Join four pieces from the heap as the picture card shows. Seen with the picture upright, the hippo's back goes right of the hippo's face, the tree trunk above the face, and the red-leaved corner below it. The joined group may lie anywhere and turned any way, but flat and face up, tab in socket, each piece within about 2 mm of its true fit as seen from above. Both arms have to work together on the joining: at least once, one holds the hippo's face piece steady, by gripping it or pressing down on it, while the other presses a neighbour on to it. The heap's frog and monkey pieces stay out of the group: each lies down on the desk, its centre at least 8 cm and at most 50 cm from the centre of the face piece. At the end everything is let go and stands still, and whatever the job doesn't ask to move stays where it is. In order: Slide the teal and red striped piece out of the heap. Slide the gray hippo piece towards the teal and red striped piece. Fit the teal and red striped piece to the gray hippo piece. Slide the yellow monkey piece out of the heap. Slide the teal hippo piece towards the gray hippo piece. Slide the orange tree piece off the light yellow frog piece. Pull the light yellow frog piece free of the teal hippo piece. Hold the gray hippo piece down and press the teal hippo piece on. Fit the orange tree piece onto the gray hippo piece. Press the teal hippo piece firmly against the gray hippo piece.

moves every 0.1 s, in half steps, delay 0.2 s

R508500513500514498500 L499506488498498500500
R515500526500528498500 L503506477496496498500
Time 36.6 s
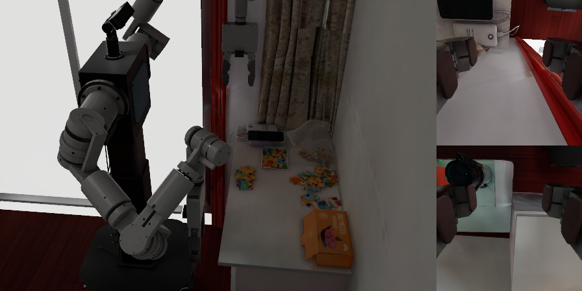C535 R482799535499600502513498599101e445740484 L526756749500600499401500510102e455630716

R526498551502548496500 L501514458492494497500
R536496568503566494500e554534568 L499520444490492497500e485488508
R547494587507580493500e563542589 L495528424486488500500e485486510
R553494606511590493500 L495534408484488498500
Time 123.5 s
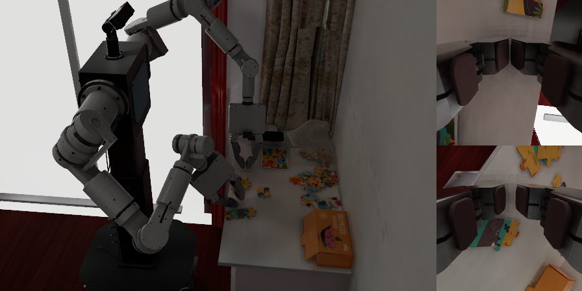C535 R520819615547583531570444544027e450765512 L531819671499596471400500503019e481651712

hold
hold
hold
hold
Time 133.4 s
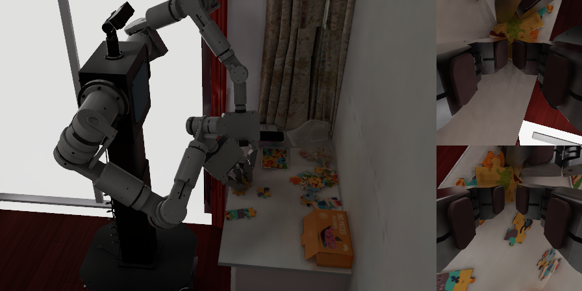C535 R530818642546583531570444544027e462763538 L527820656504594466401500488020e479650710

L499500540504514502500e505502505
L500500532502510502500e502504502
L503500524502506500500
L500500516500504500500
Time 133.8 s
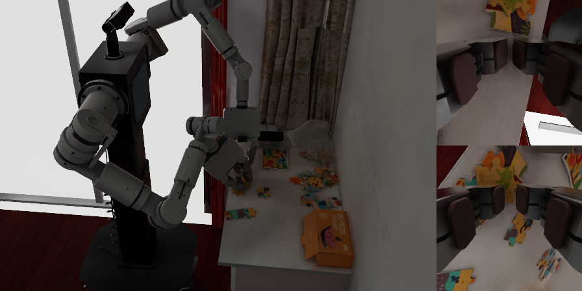C535 R530818642546583531570444544027e462763538 L526820665500595468400500499020e481650714

L499500508
hold
hold
hold
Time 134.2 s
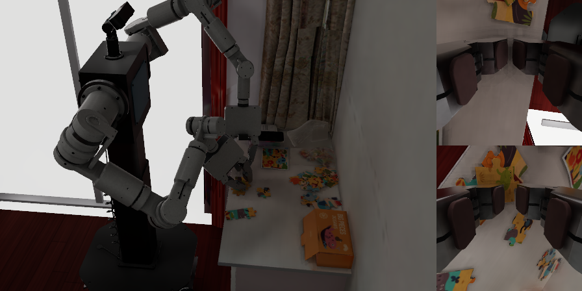C535 R530818642546583531570444544027e462763538 L527820668500595468400500501020e482650715

hold
L502492498
L500484496
L502488486500494500500
L503494473500490500500
L501498460498488498500
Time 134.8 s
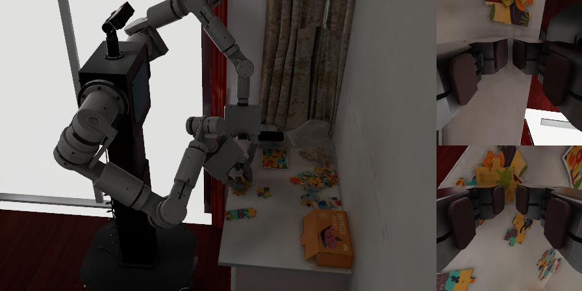C535 R530818642546583531570444544027e462763538 L526819667499595468400499501020e481649714

L502498449496484498500
L500498450496484500500
L500498454496484500500
L502502468498490500500
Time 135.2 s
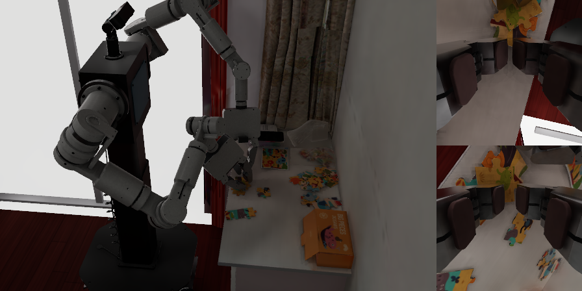C535 R530818642546583531570444544027e462763538 L527818659503594466400500490020e478649710

L500504480500494500500
L501508488
L502510496e511504509
L502510500e516502514
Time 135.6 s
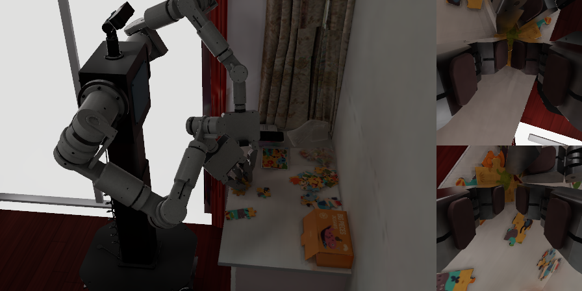C535 R530818642546583531570444544027e462763538 L527818652506594465401500483020e476650706

L498506498
L498506500
L500506500
hold
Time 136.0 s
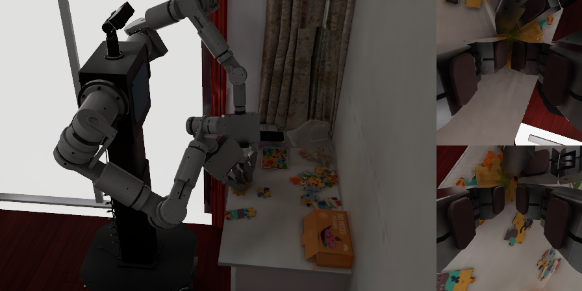C535 R530818642546583531570444544027e462763538 L528820652506594466401500483020e477651707

hold
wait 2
L498502504500502500500
L499502508
L499502522502508500500
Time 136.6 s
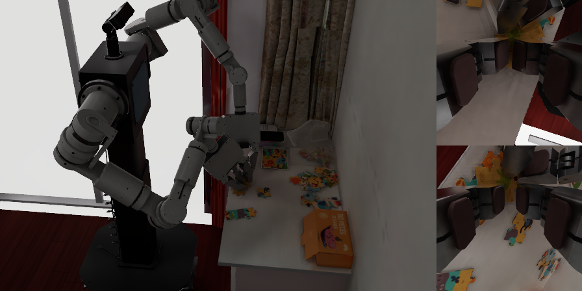C535 R530818642546583531570444544027e462763538 L528820652506594465402500483020e478651708

L498502532502512500500
L497502545504514500500
L498502553504516502500
L500500500500500500500
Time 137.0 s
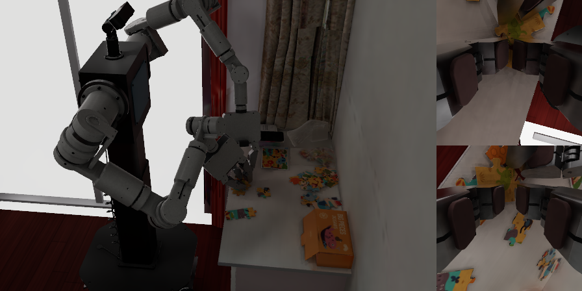C535 R530818642546583531570444544027e462763538 L528820655505594465401500488020e479651710

L500500500500500500500
L493502477
L506498469
L501500488
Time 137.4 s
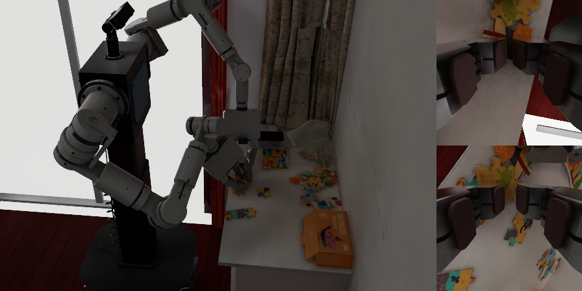C535 R530818642546583531570444544027e462763538 L526820660501594467400500495021e481650713

hold
hold
hold
hold
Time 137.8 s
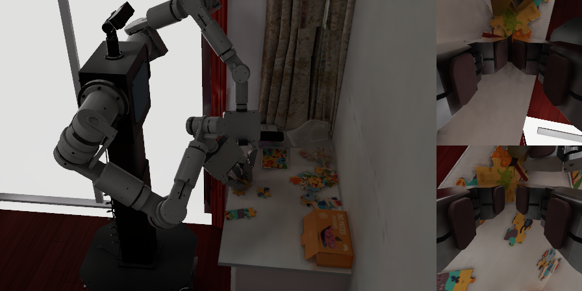C535 R530818642546583531570444544027e462763538 L527820657502594467400500495020e480651711

L500494498
L500490498
L503494492
L506498483
L506500481e491510475
L504502483e491512477
L503504492
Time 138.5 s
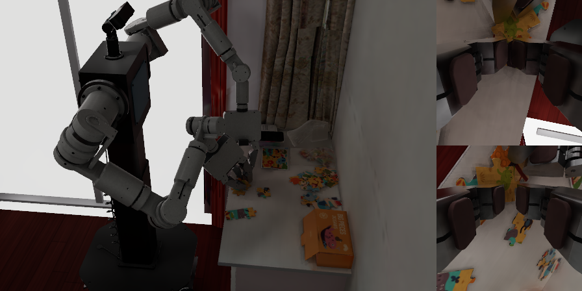C535 R530818642546583531570444544027e462763538 L527819655502594466400500494020e480651710

L502506496
L500506500
L500506500
hold
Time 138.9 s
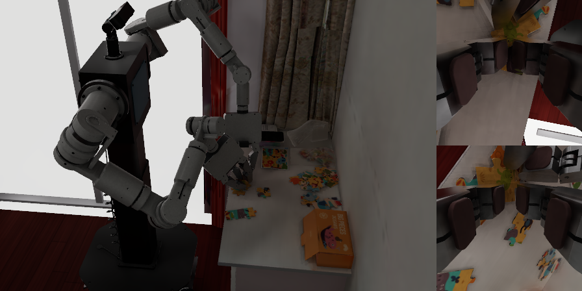C535 R530818642546583531570444544027e462763538 L527820653502594467400500495020e479652707

hold
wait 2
L499500508
L500500516
L499500524
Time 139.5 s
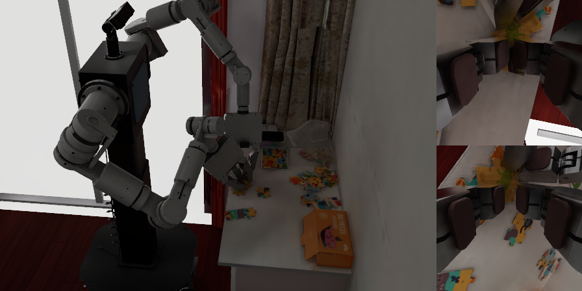C535 R530818642546583531570444544027e462763538 L528820653502594466400500494020e479653708

L500500530
L500502532
L500502532
L499500528
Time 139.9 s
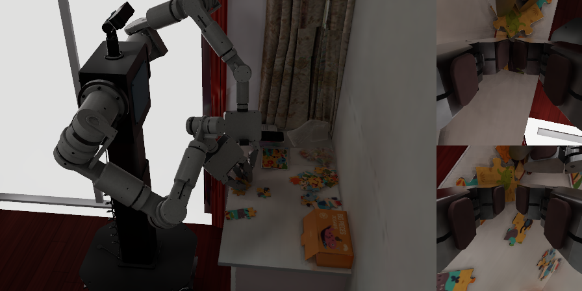C535 R530818642546583531570444544027e462763538 L528820658502594466400500494020e480651710

L499500524
L498500520
L500500514
L501502508
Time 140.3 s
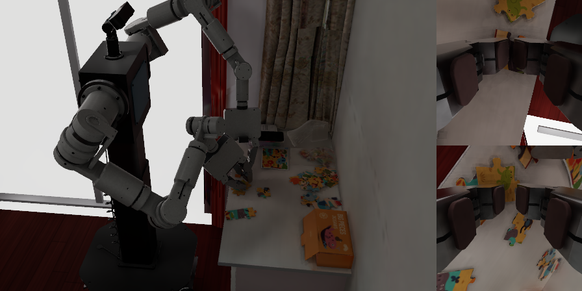C535 R530818642546583531570444544027e462763538 L528820663502594466400500494020e481650714

hold
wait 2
R504498503 L500496500
R509492507 L500492500
R507482505 L500488496
